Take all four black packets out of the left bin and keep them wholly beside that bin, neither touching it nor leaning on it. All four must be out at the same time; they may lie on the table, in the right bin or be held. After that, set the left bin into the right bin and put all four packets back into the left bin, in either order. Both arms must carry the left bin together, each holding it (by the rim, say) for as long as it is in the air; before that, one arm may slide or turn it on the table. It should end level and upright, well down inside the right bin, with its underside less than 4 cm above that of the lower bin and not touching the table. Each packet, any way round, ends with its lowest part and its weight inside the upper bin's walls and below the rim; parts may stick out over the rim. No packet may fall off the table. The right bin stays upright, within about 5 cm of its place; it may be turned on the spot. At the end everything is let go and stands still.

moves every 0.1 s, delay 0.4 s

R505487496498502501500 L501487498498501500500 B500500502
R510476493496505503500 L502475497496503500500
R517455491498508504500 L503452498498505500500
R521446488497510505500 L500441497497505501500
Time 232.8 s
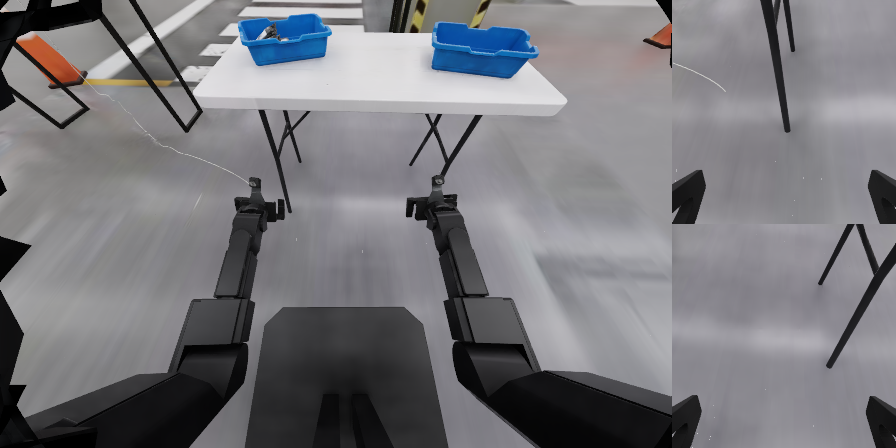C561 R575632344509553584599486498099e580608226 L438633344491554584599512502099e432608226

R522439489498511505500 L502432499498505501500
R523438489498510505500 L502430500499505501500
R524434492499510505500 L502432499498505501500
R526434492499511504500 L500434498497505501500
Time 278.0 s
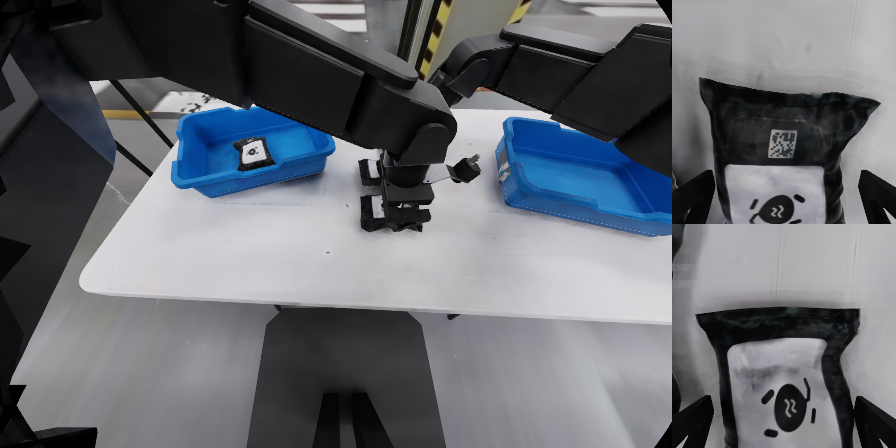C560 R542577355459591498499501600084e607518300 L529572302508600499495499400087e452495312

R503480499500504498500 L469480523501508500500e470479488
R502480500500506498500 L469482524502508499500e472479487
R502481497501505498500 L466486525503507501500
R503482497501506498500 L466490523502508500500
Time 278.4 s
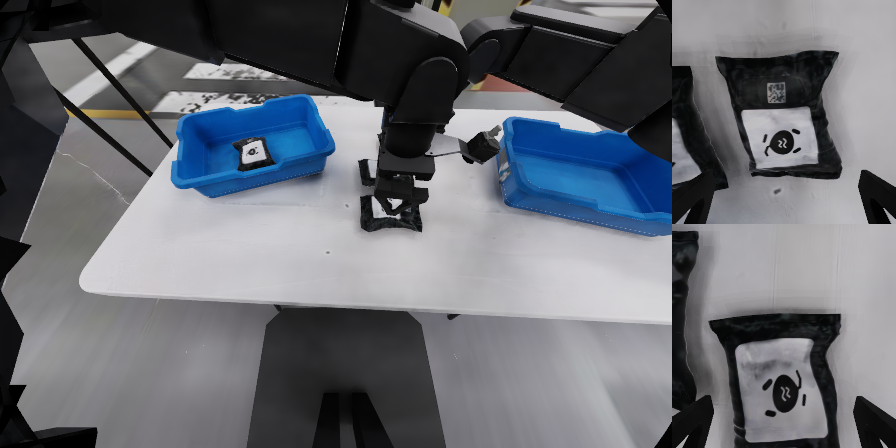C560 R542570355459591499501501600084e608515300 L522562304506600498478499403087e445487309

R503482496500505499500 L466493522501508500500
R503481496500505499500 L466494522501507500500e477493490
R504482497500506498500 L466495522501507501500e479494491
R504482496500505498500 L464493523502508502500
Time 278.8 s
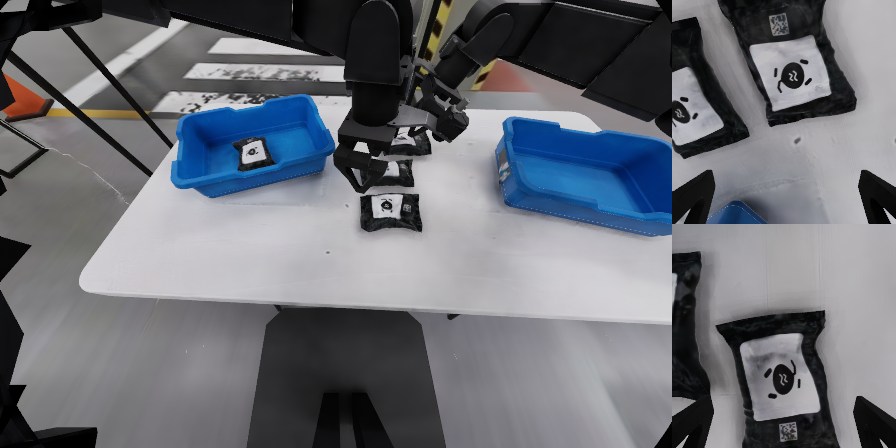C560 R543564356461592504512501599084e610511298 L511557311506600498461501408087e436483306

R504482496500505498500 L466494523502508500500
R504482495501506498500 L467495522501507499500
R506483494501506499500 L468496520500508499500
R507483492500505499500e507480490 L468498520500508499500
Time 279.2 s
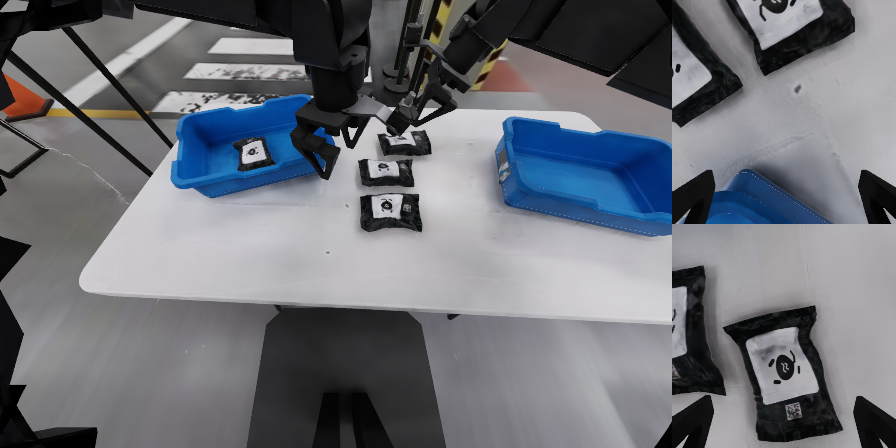C560 R544557356462592506520502598084e612507296 L498556317503600498445499416087e428483304

R508485493500506498500e506478490 L468498520501507499500
R509485493501505497500 L468497520501507499500
R508489490500504499500 L468497518500508498500
R510492490499505499500 L468498519500508498500
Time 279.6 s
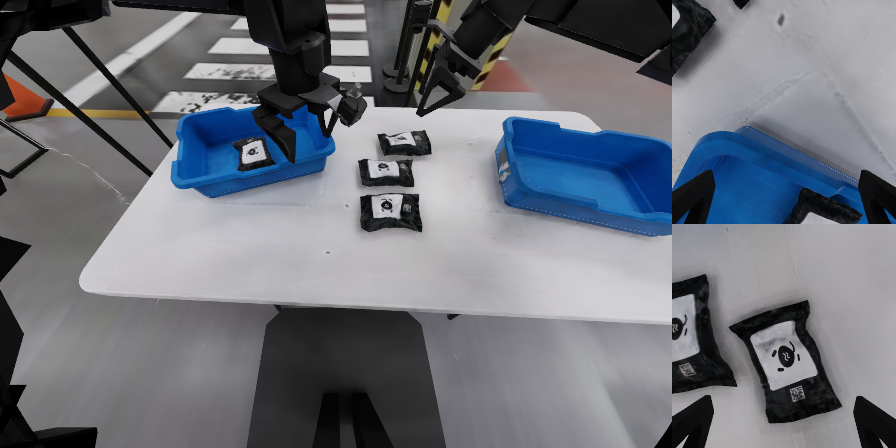C560 R545552354463593509530502595084e615503293 L485555324501600498432499427087e421486302

R511494490499505498500 L467498519500508498500
R510495490500504498500e508485488 L469487513499509499500
R509497489500504499500e508485488 L468486513502512501500
R511497490500504498500 L471495504499512500500e494471482
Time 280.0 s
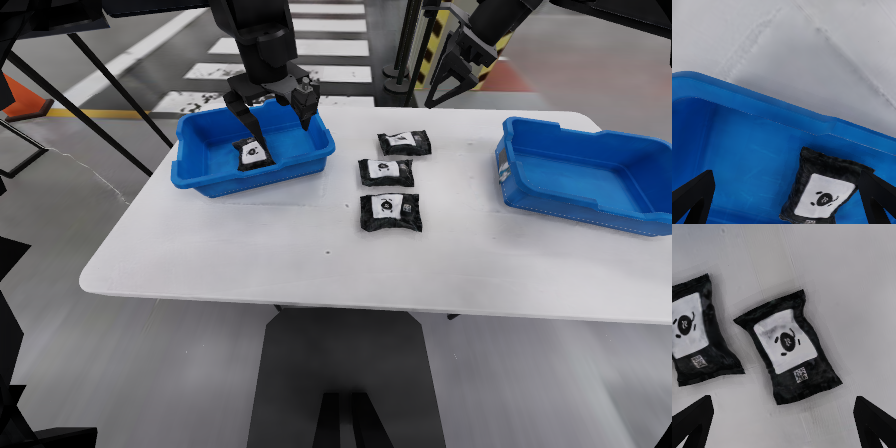C560 R548548352466593513538501593084e617498290 L473558333500600500420500439087e415490300

R508498492 L479500496498509500500e500467484
R506499493500502499500 L472495503502505505500
R505498494500503499500 L482496505501505501500
R505498494 L481500502499503501500
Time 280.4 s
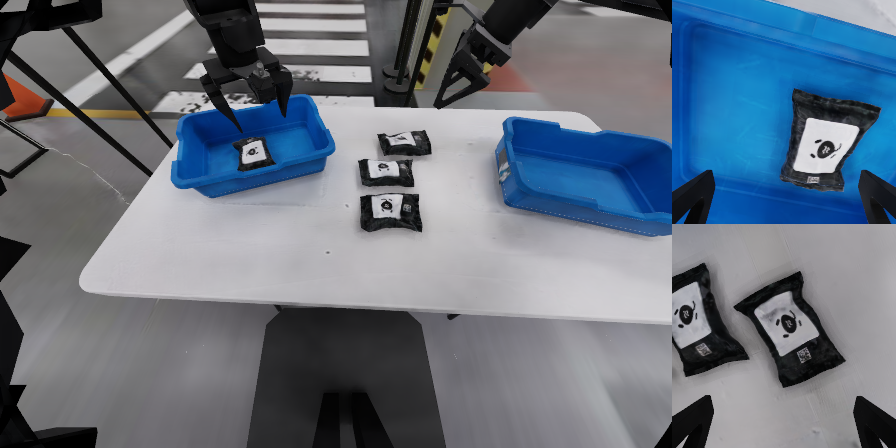C560 R552547349468594515544500590084e620496286 L464556339505600498413504451087e414483296

R505498495500501499500e502489494 L484498501500503501500
R504498496e500488495 L488496501
R505497496500501499500 L490495500
R503498497 L490497501500502500500e489504496
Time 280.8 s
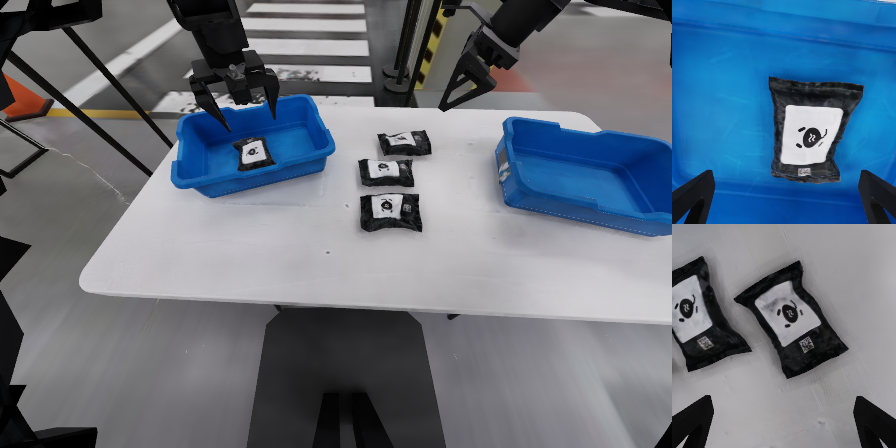C560 R554547348469594516547501588084e622495284 L457556341500600499409500458087e414475293

R504499496499502499500 L488497502e488505496
R504499496 L492499499499501497500
R503498496 L493502499
R503497497 L492500500
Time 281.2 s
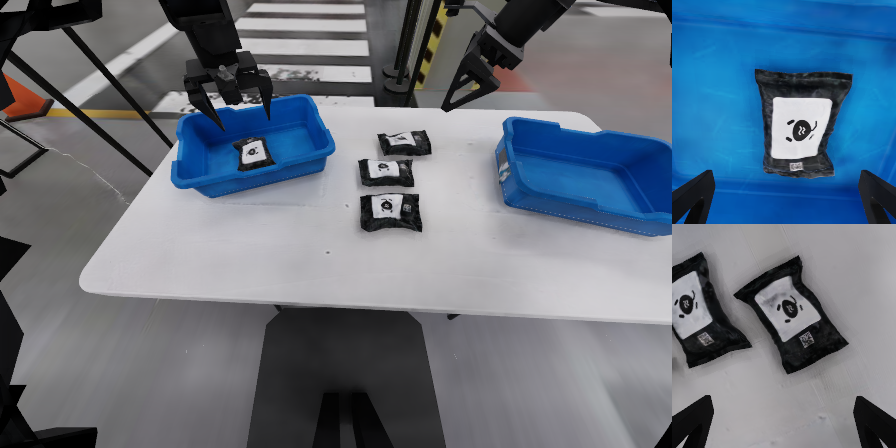C560 R555547347470594516547500588084e622493283 L453555343497600501408497461087e414475292

R503497498 L494499499e492503497
R502498498 L494499499e492503497
R502498498 L497501497
R502498498 L497500497
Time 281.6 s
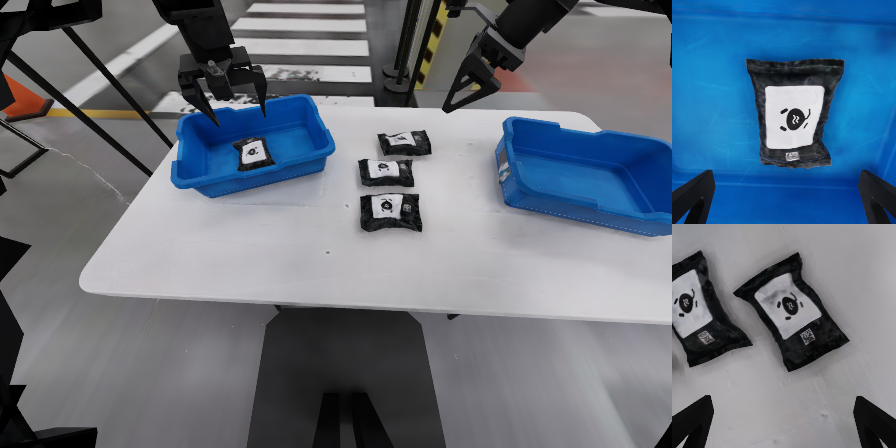C560 R555547347470594516549500587084e623493283 L452555344499600500407499463087e412475292

R501498498 L498499498
L499499498
hold
hold
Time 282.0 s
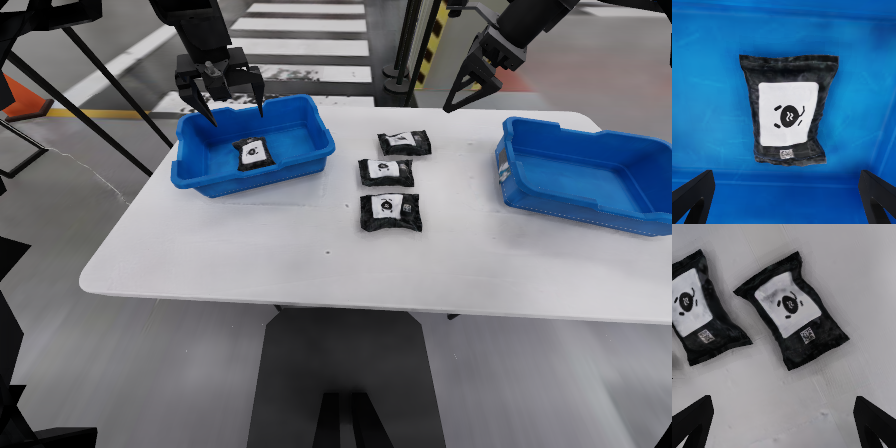C560 R555547346470594516549500587084e623493282 L450555344499600500407499462087e411476291

hold
hold
hold
hold
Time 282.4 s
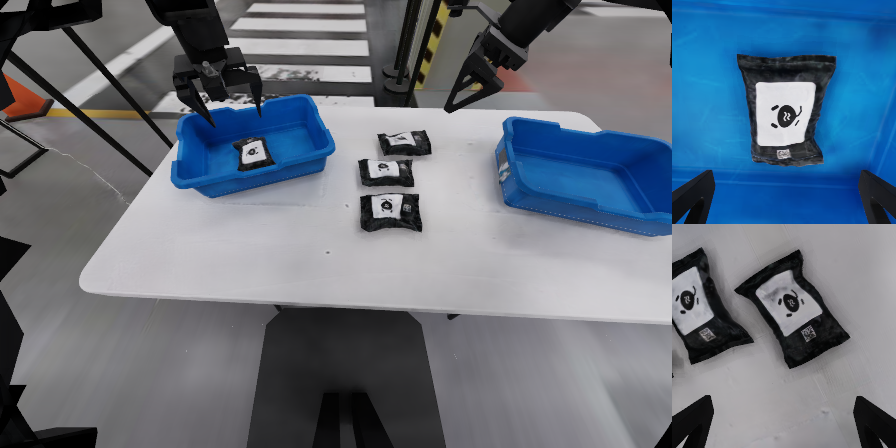C560 R555547346470594516549500587084e623493282 L450555344499600500407499462087e411477291

L501506501500501500505
L501513502500501500505
L500523501500501500500
L500528501
L500528499499501500500
L501525499e495523508
L500516501e495519505
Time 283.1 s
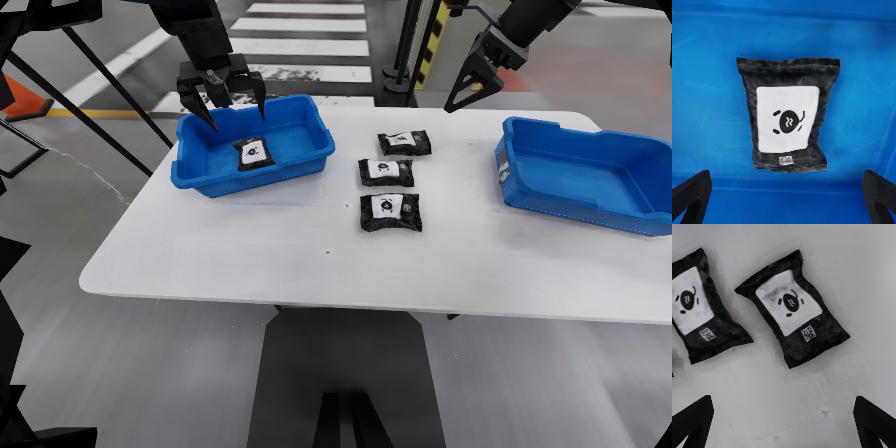C560 R555547346470594516549500587084e623493282 L451559344499600501407500464091e410480293

L501514499
L499511501
L500510501
L499510501
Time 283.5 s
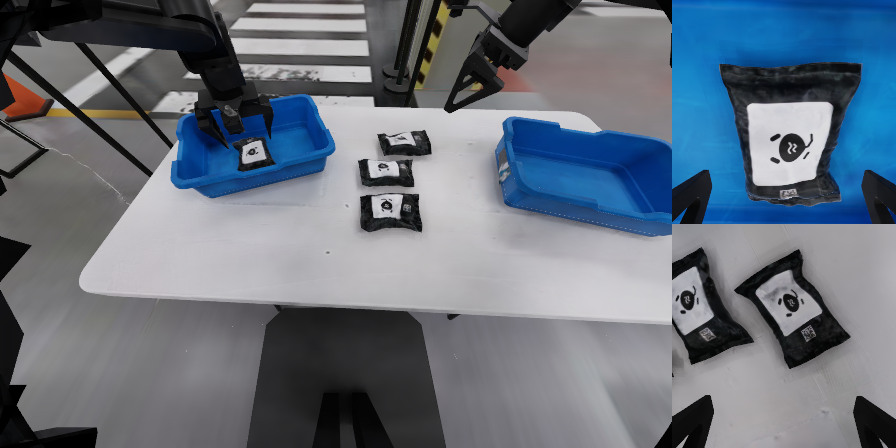C560 R555546346470594516549500587084e623493282 L451570344500600500406500465091e409487296

L499505502
L498504502
L499505503
L499507502
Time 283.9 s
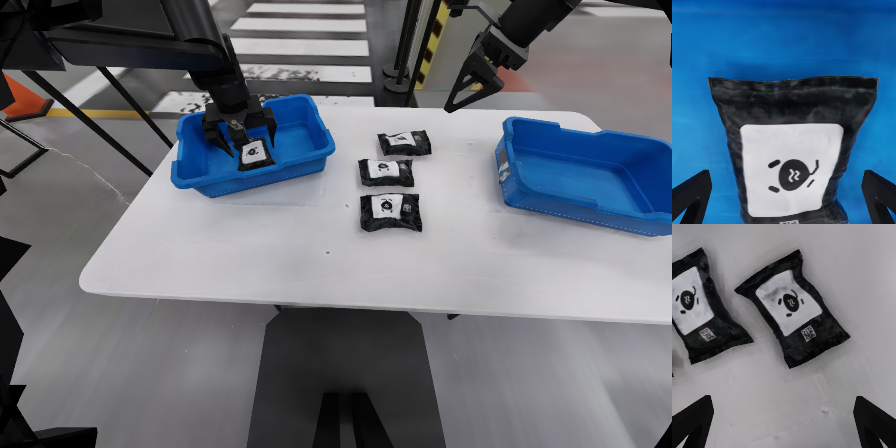C560 R555546346470594516549500587084e623493282 L451574343500600499406499465091e408491297

L498507502
L499503502
L498500503
L499499503
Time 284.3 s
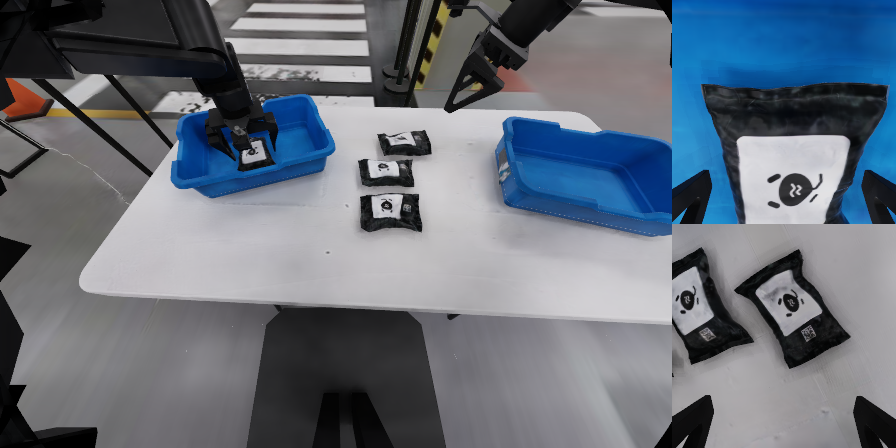C560 R556546346470594516549500587084e623493282 L451577343500600499406499465091e408493297

L498499503
L498499503
L498499503
L498499503
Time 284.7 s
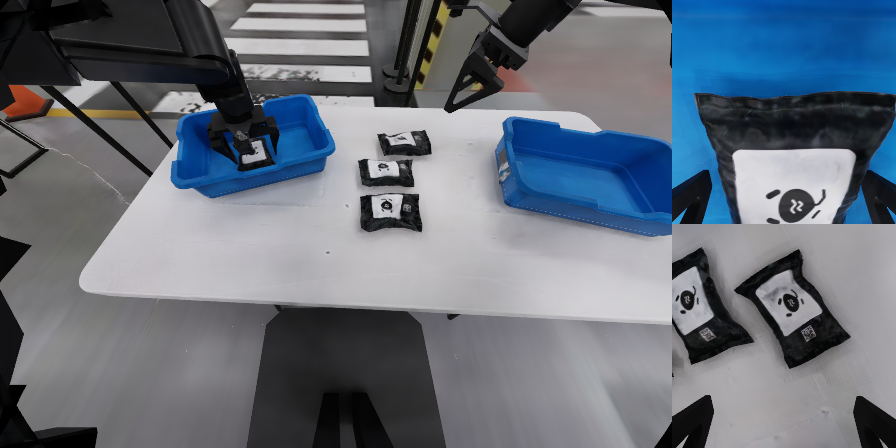C560 R556546346470594516549500587084e623493282 L451578343500600499406499465091e408494298

L499499502
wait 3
L500500500500500500460
L500500500500500500460
L500499500500500500460
L500499500500500500460
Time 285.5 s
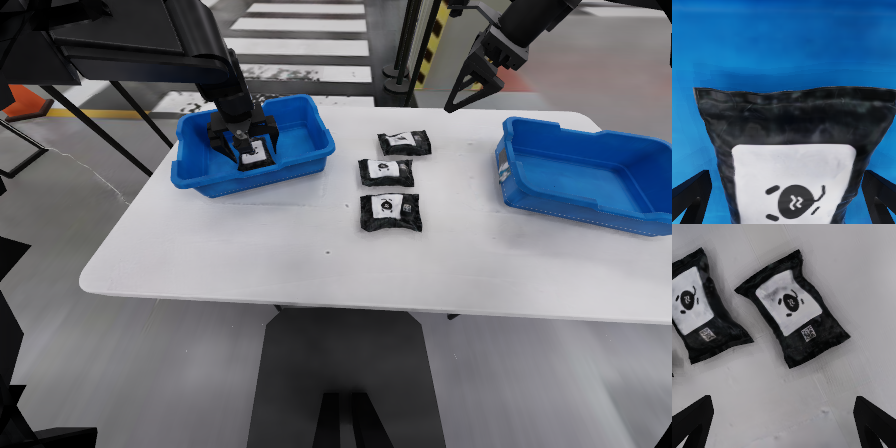C560 R556546346470594516549500587084e623493282 L451578343500600499406500465091e408494298

L500499500500500501460
L500499500500500500460
L501499501500500500460
L500486500
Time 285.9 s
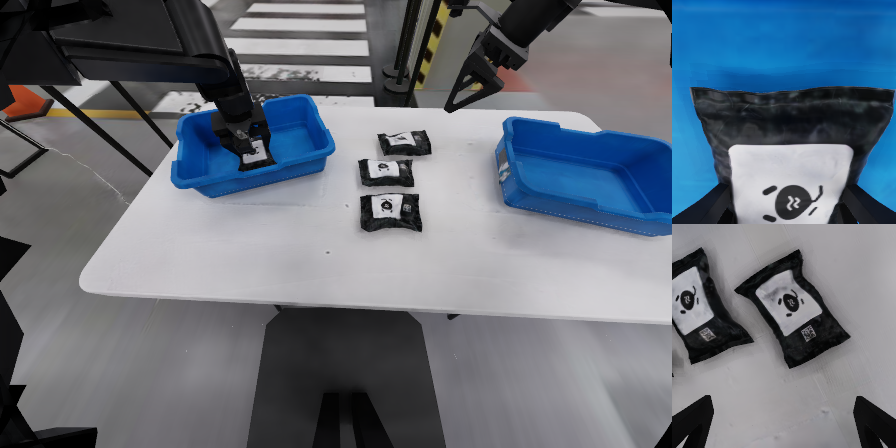C560 R556546346470594516549500587084e623493282 L451578343500600499406500465054e408494298

L501473500500498500490
L504462499502491500490
L509459496501485499490
L517465492501484497490
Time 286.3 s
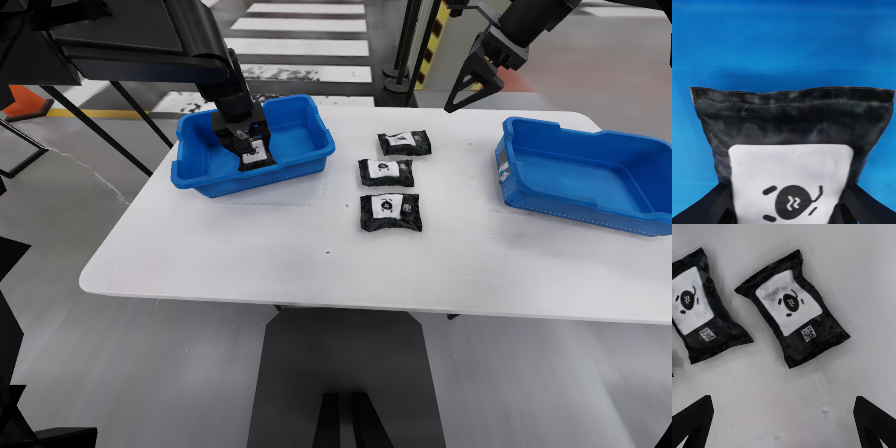C560 R556546346470594516549500587084e623493282 L451577343500600498407500464054e408493297

L520470489501484497490
L526479485500484495490e506481497
L516480490502482500490
L516477491502479501490
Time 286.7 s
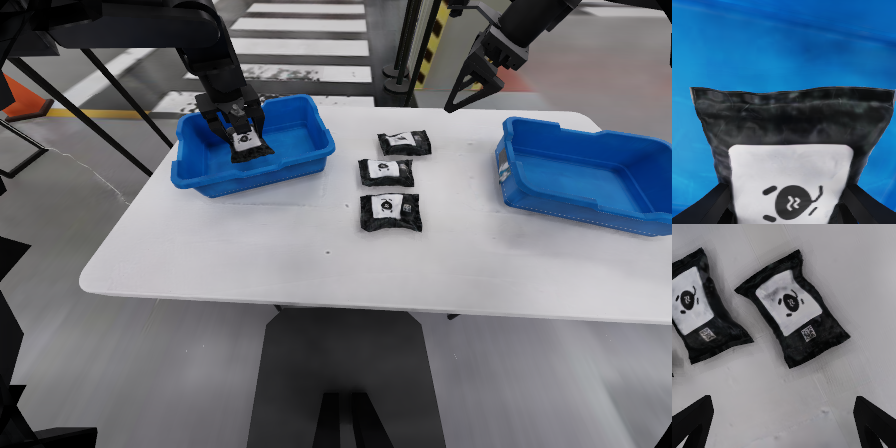C560 R555546346470594516549500587084e623493282 L451564341497600499417497445054e408489295

L511481489502482505490
L515492477499484503490
L517496473499485503490
L519497470497486502490e508484493
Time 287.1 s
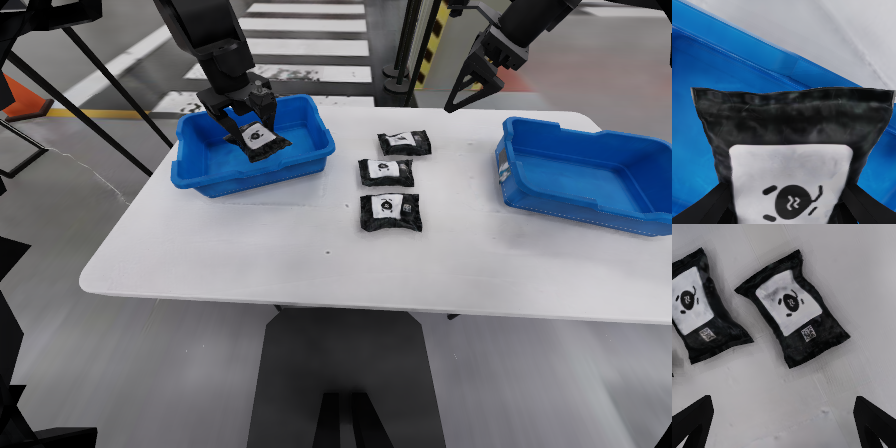C560 R555546346470594516549500587084e623493282 L463557334507600499434503425054e411480293

L521495471498486502490e501492495
L525498470498485498490
L521499468498486499490
L520497468498486501490e497497496
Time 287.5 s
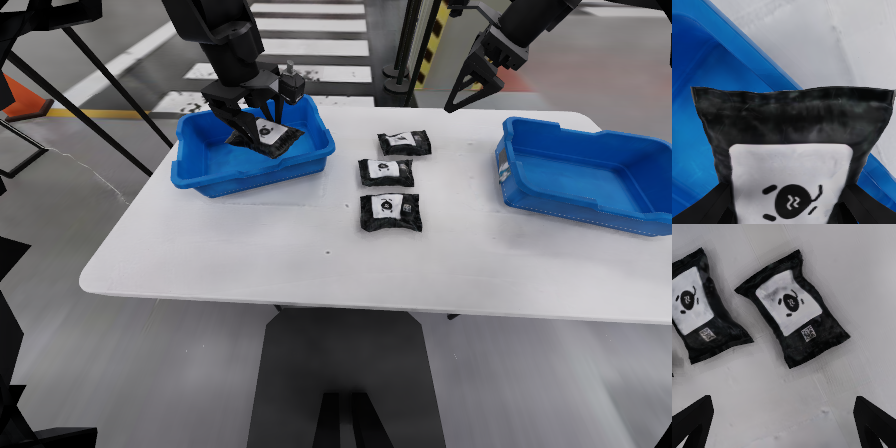C560 R555546346470594516549500587084e623493282 L469554327505600500458502409054e419465289

L523498467498486501490e495503501
L529501464497490496490
L524501464497492498490
L526499466498497500490e504507508
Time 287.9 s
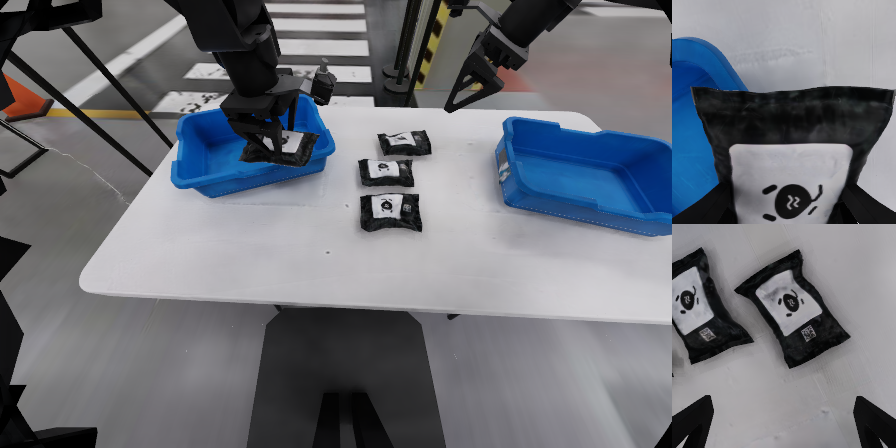C560 R555546346470594516549500587084e623493282 L478553319505600502486503401054e420463288

L528498465499504501490e506511513
L531502463497505498490
L526503464498504501490
L528502465499504501490e522503513
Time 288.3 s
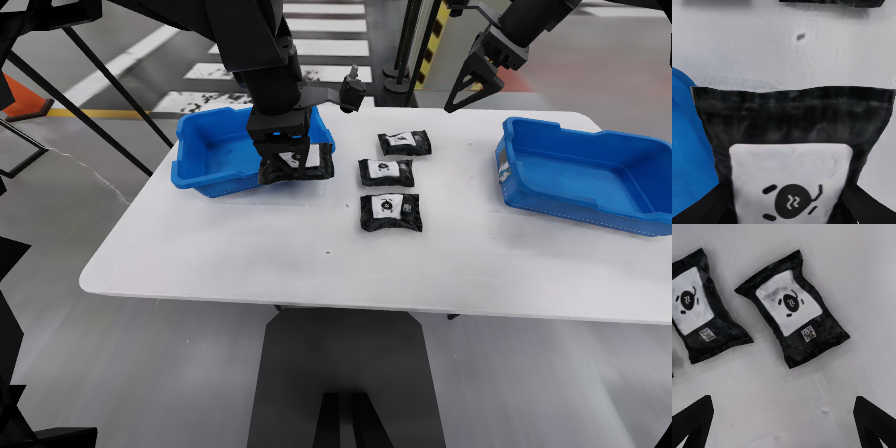C560 R555547346470594516549500587084e623493282 L487553310507600503503503400054e421464289

L526502465499504501490e522506514
L526507463496504499490
L525507465498505501490
L524509467499504501490
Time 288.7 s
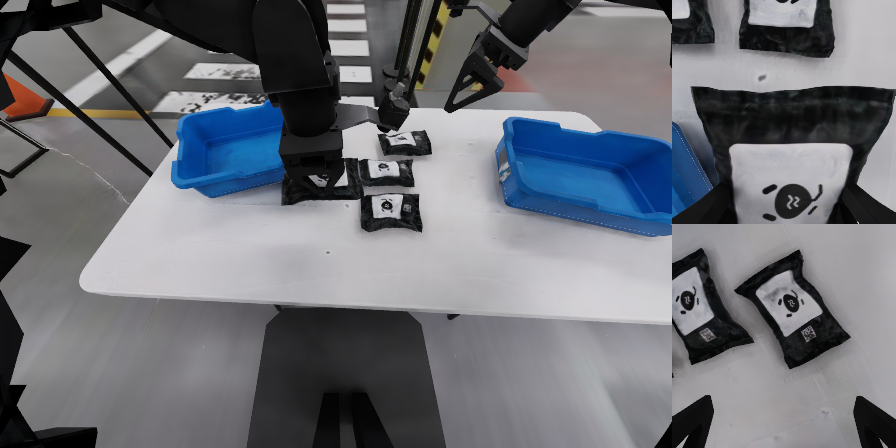C560 R555547346470594516549500587084e623493282 L498554300508600504503503400054e427466293

L523511467499504501490
L520516467498504501490
L520519469498504501490e537515515
L514524473497503501490e534521516
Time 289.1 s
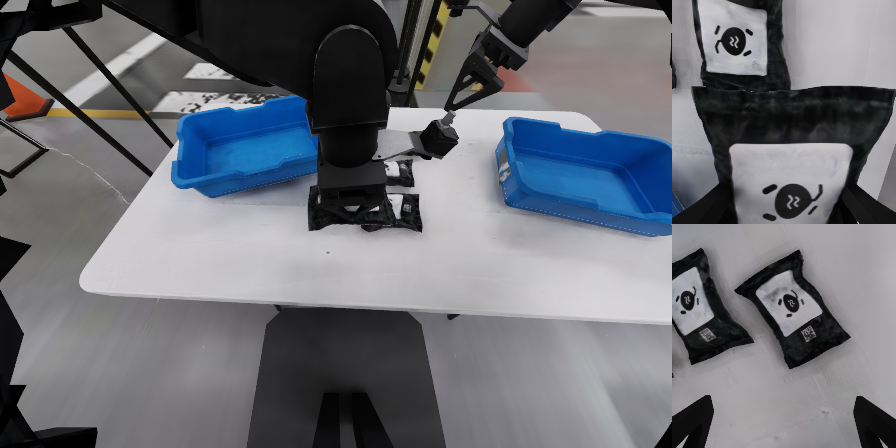C560 R555547346470594516549500587084e623493282 L509556290509600502503502400054e439468298

L511524477497504500490
L505518484499503501490
L501516489
L499516491499503502490
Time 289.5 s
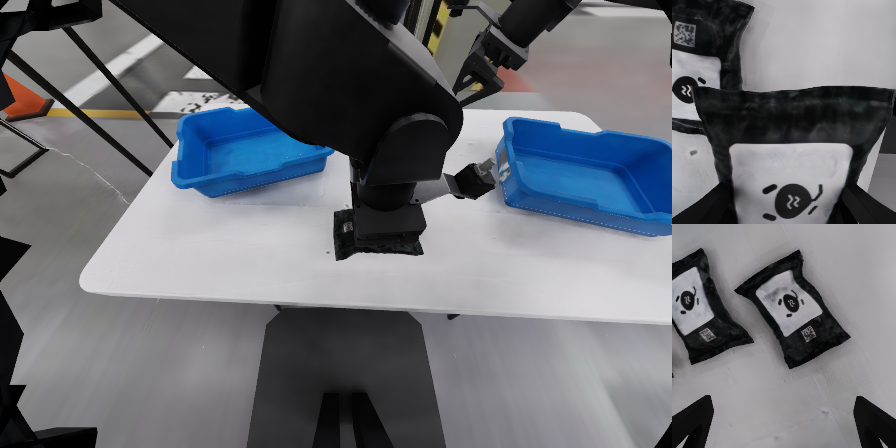C560 R555547346470594516549500587084e623493282 L517564281510600501502501400054e452471302

L498515492499502502490
L500512493e507515507
L500507494e503513506
L499507492
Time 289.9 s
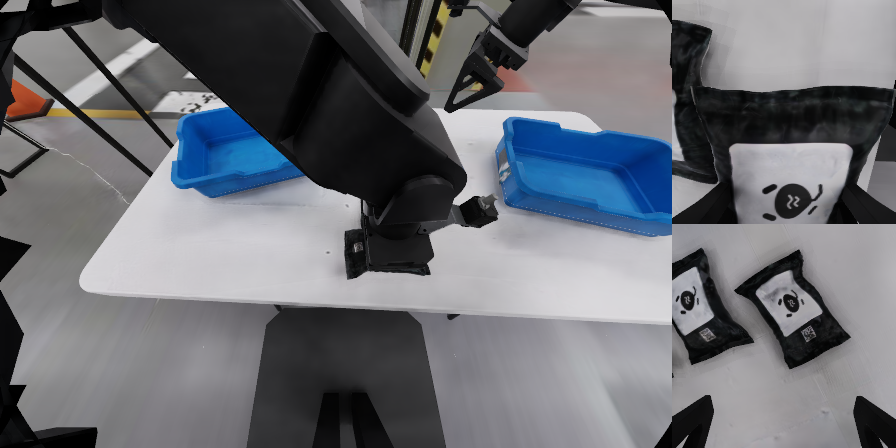C560 R555547346470594516549500587084e623493282 L519570278510600500501500400054e459477306

L499506496
L499507495
L499509495
L499507495
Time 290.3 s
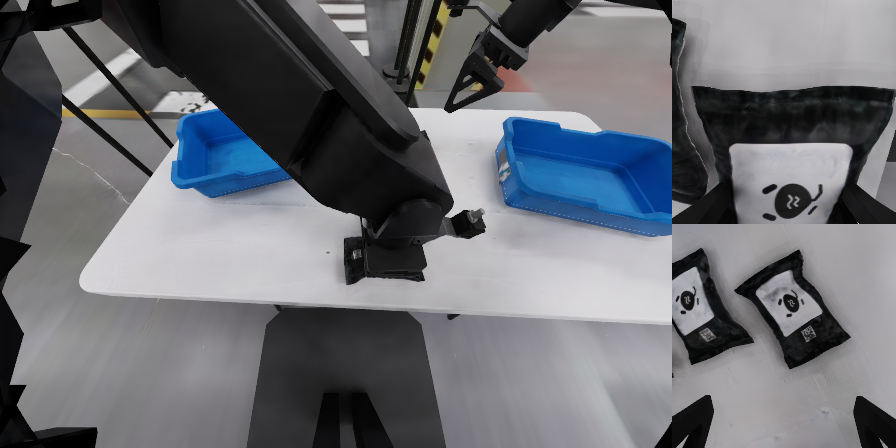C560 R555547346470594516549500587084e623493282 L520574278509600500501500400054e461482308

L499504496e501508504
L500501496e500507503
L500501494
L500498497
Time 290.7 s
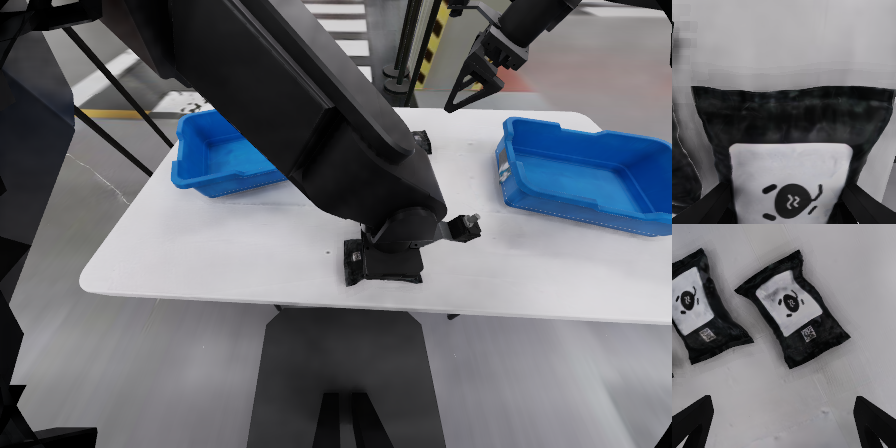C560 R555547346470594516549500587084e623493282 L519577277509600500501500400054e461484309

L500498497
L500498498
L500498498
L500499498
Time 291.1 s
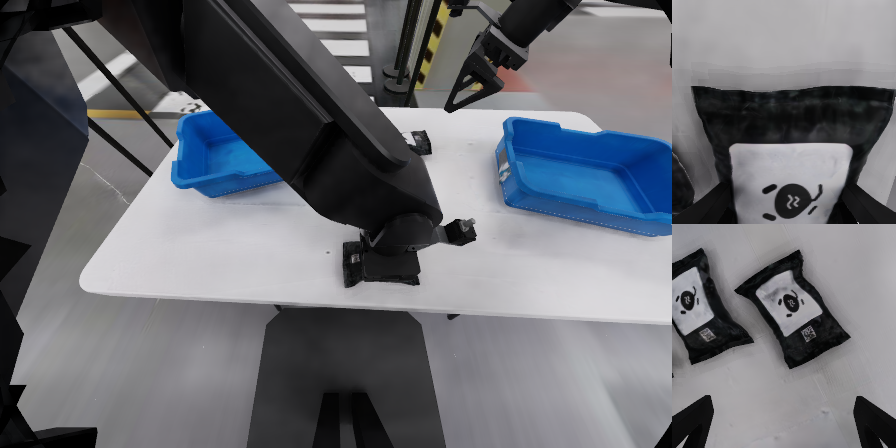C560 R555547346470594516549500587084e623493282 L519578277509600500500500400054e461486310

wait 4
R500499500500501500472 L500499500500500500521
R500499500500501500472 L500499500500500500521
R500499500500500500486 L500499500500500500518
hold
hold
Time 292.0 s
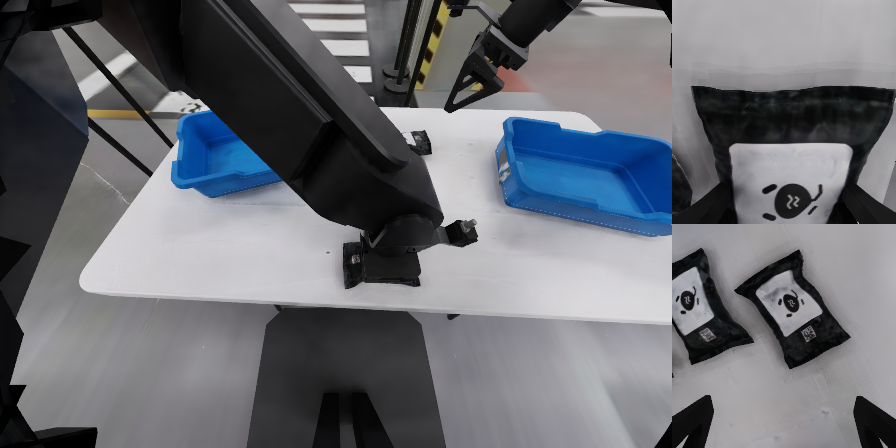C560 R556547346471594516550500587071e623493282 L519578277509600500500500400056e461486310

hold
hold
hold
R496499501500501500500 L500485500
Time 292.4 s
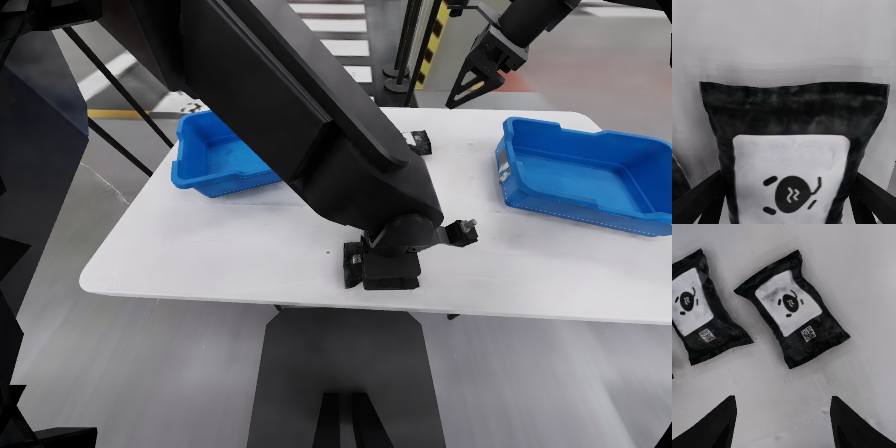C560 R555547346471594516549500587056e623493282 L519578277509600500500500400073e461485309

R492499501499502500500 L500472499
R485499501498503500500 L498463504503506497500
R479500501497503499500 L494462509506512496500
R475500500496502499500 L486468515508513496500
R475500501497502499500 L482473516508514496500e456483488
R478500502497503499500 L475480517508513497500e451491489
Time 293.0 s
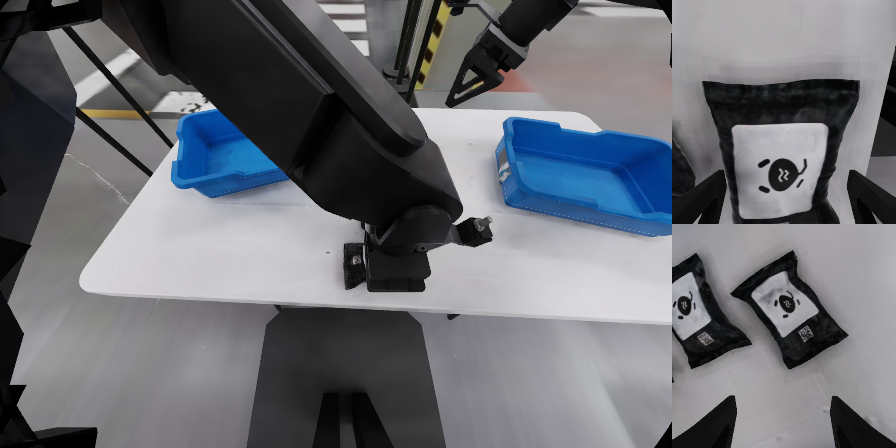C560 R555546347471594517555502584056e622492283 L520570275509600499493499400073e458480307

R478500501497503499500 L474483517507513496500
R478500502497503499500e481488512 L472487518508514498500
R478500502497503499500e480487512 L471489521509513498500
R480500505498504498500 L470493519508513499500
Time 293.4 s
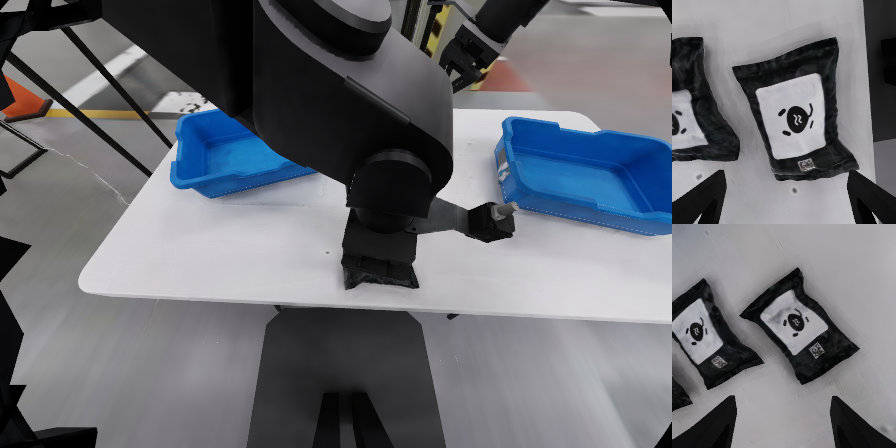C560 R547546348472595514560506580056e616490288 L514559279515599507470511405073e444472302

R480500504497504500500 L470493520508512500500
R480500504497504500500 L471495520508512500500
R480500505497504499500 L472495522508512500500e460509484
R478500504497504499500 L471496521507511501500e461512484
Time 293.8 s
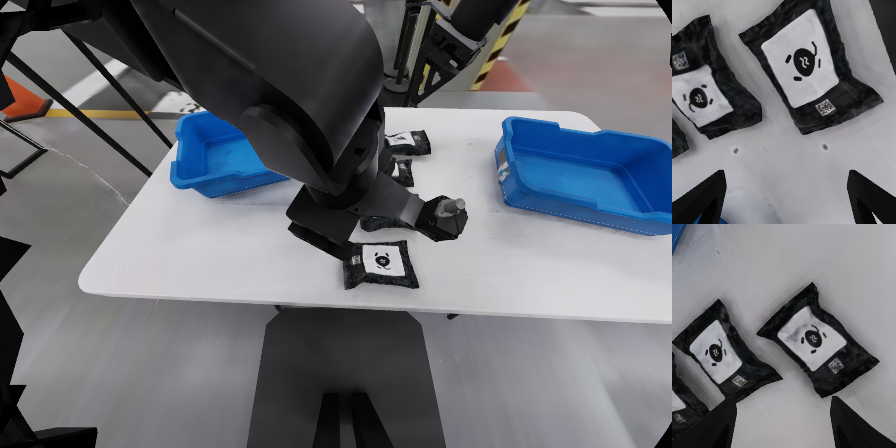C560 R539546348474596511564509576056e610488292 L503555285521597515446524419073e428471297

R478500504497504500500 L474495524508511500500
R479500504497504500500 L473497522507512501500
R480500505497505500500e479494510 L473497521507511501500
R478500504497504500500e478495510 L473497522507511501500
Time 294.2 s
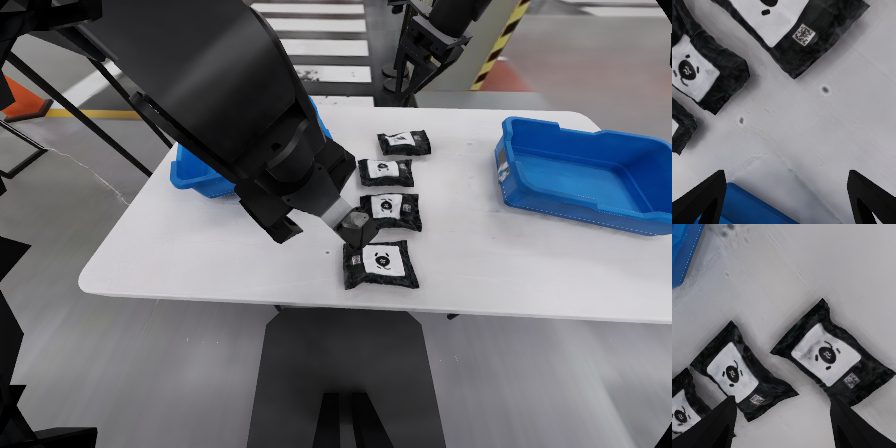C560 R532546350475596509570511571056e604486296 L491554291522595521427530438073e413473291

R479500505498504498500 L472498520506512502500
R479500505497504499500 L472498521505510502500
R479500504497504500500 L472498519504508501500
R479500504497505500500 L470498521503502501500e471528483
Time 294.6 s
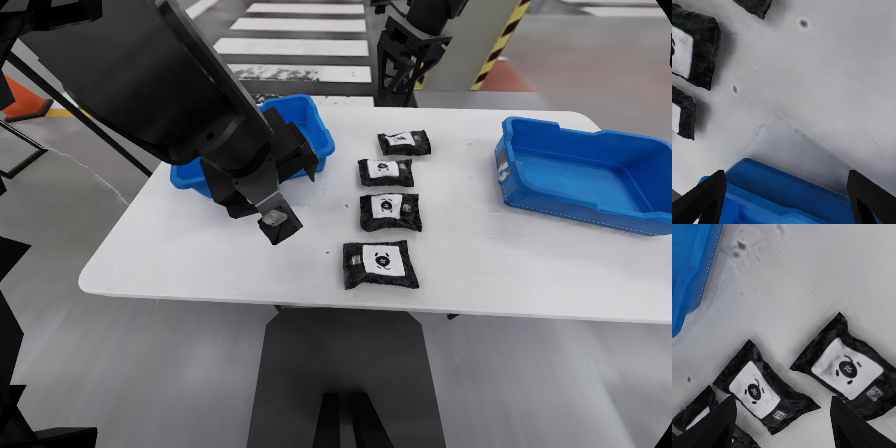C560 R525547351476597506574515565056e596485300 L480554297524593526413533463073e401478284

R479501504497505500500 L468498519
R477501504497504500500 L469498521500496500500
R476500503497504500500e481509511 L467498519500496500500
R476501503497504501500e482512511 L467500519499496501500e485501478
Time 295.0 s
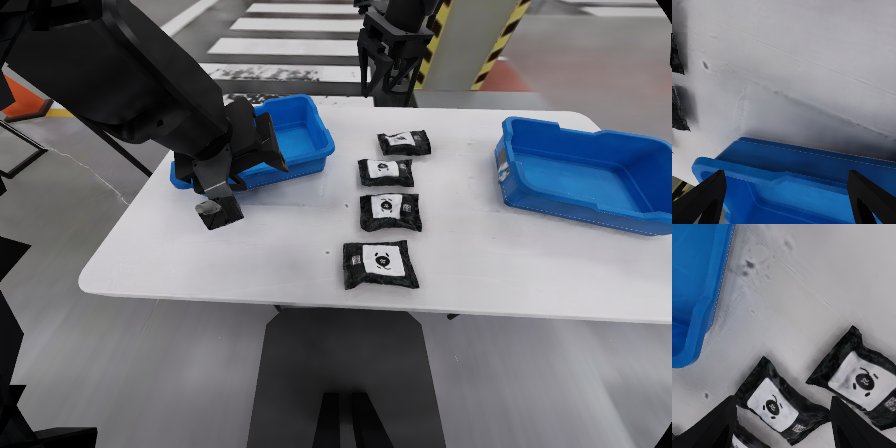C560 R518547352477597504579516559056e589484303 L469554304523593529407530480073e391487279

R475504503496504502500 L466501515497496501500e487493477
R478505503496505500500 L462499519498496503500
R476503503497504501500 L463499517496495501500
R476504502496504501500 L462501519495495501500
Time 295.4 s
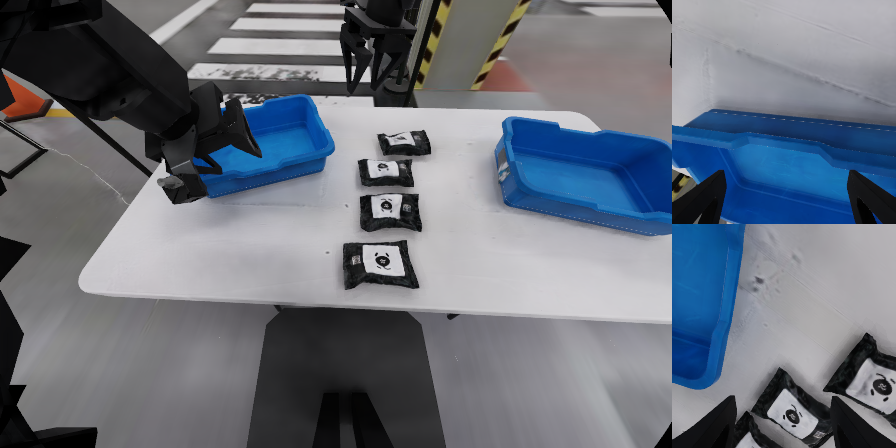C560 R511546353478598503583517553056e581484306 L458554312522593530406529480073e383493272

R477506502496505501500 L462501519495495500500
R477507503496505501500e479514509 L460500520494494500500
R477507502496504501500e480515508 L459500520493494500500
R477509502496504501500 L460499521494495499500
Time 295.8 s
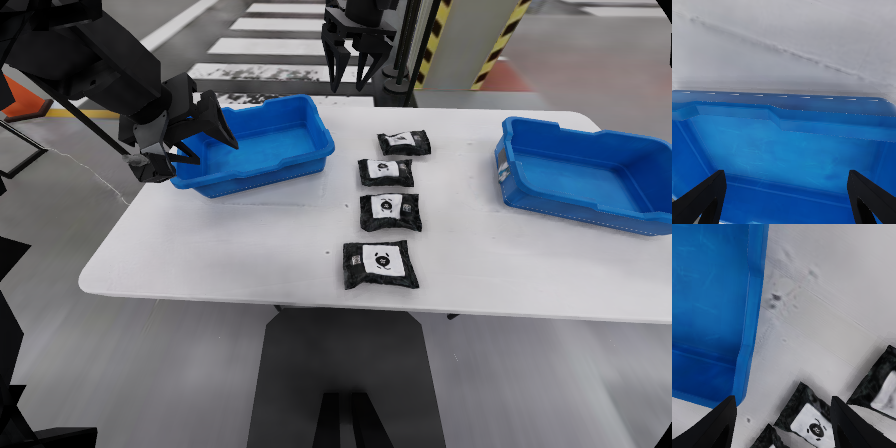C560 R504547355479598500587519546056e574487308 L446554318519595526405524480073e380490266

R481508502496504501500 L463499519495495499500
R485506502497503501500 L469499515496493499500
R488508500497502501500 L474499513497495499500
R489508500498502501500 L477498511497497499500
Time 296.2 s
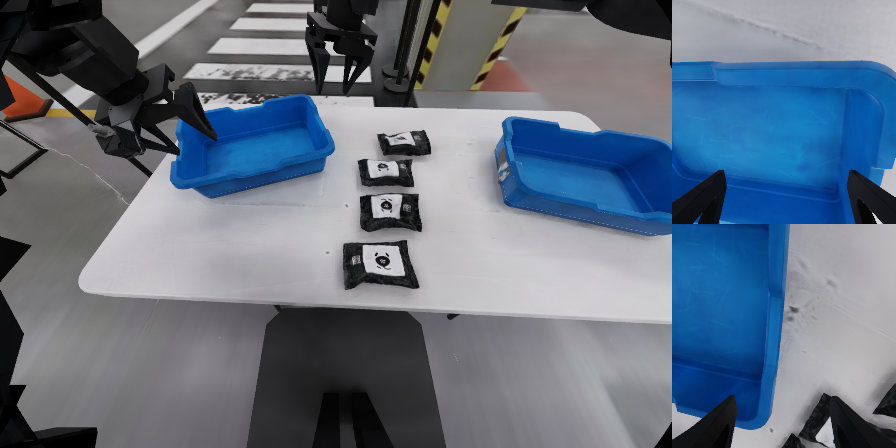C560 R497549356479598497590520539056e567489310 L435554325519597516405522478073e380488263

R489509499497502501500 L478498510497495499500
R490508498497501501500 L481498509498496500500e496508499
R492506498 L485499507499497500500e496509499
R493506498 L490502504499497497500
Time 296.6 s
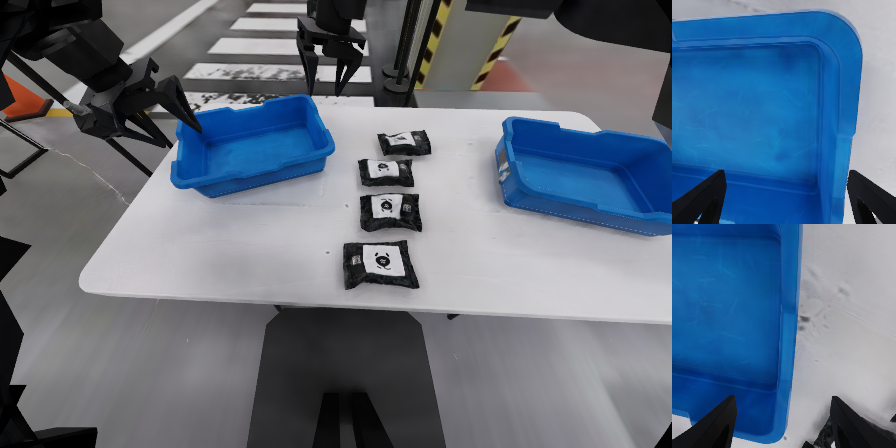C560 R493550357479598496592521535056e562491311 L427554329520597511406522475073e380488262

R494506498498501501500 L486503502498497498500
R493508498 L484502503498496499500
R492508497498501500500 L484503503497496499500
R493507498 L485503504497497500500
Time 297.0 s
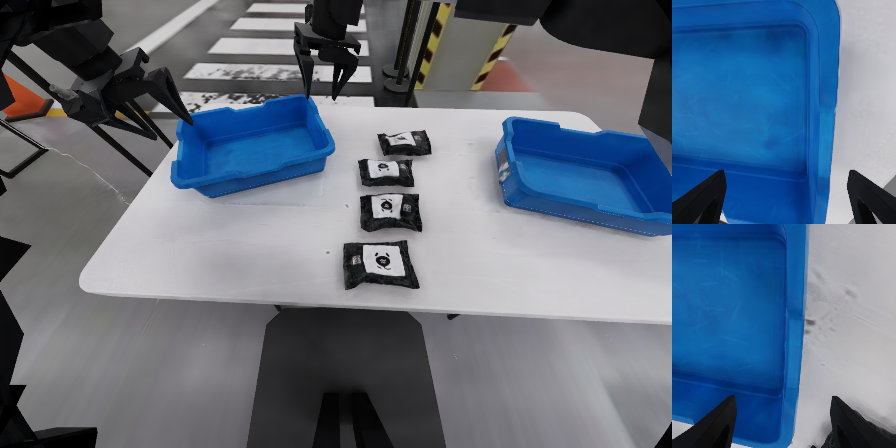C560 R492551357479598495592521533056e561492312 L424552332520598510406522474073e379489263

R493506497e497509503 L487503503499497500500
R495505498e499509503 L491503501499497500500
R494505497 L493503500
R495503498 L493503500
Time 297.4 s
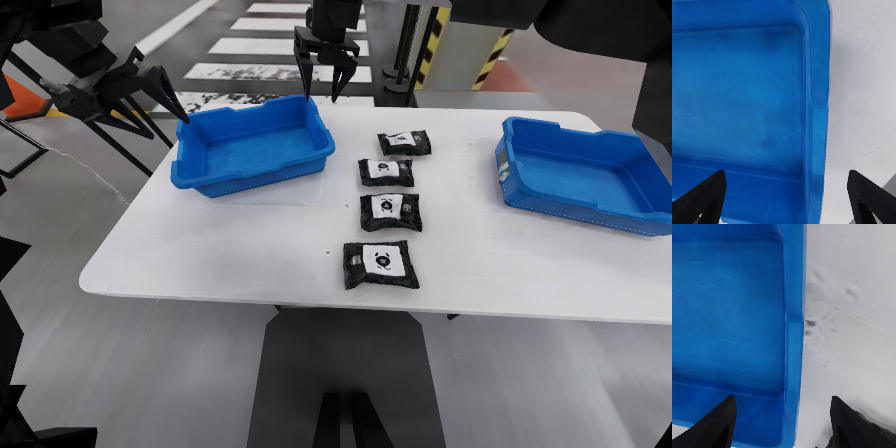C560 R491552357479598494593521531056e560493312 L421552333521597507406522473073e379489263

R495502498 L493503500
R496502498 L493503500
R497501499 L495502500
L496502499
